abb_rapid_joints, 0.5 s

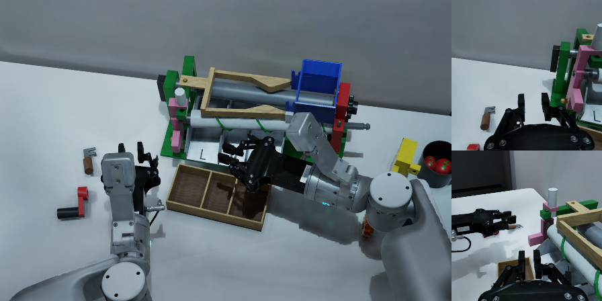R joints 56 11 -52 -35 41 -8 57, 602 58 134, 25 96 -14, 97 -25 0, 11. L joints -45 39 76 -94 -65 -13 64, 595 216 109, 96 23 -18, 24 -97 6, 23. Camera 103 -15 1043, 48 8 -87, 15 -99 0
T_ROB_R: MoveAbsJ [56.4,10.9,-52.1,-35.3,40.9,-7.6,56.8], vmax, fine, tool0;
T_ROB_R: g_MoveTo 11.1;
T_ROB_L: MoveAbsJ [-45.2,39.0,75.8,-93.9,-64.5,-13.3,64.1], vmax, fine, tool0;
T_ROB_L: g_MoveTo 22.7;

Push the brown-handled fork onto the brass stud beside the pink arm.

T_ROB_R: g_MoveTo 10.5;
T_ROB_L: MoveAbsJ [-42.2,43.0,68.4,-97.1,-76.2,-3.4,65.7], vmax, fine, tool0;
T_ROB_L: g_MoveTo 22.8;
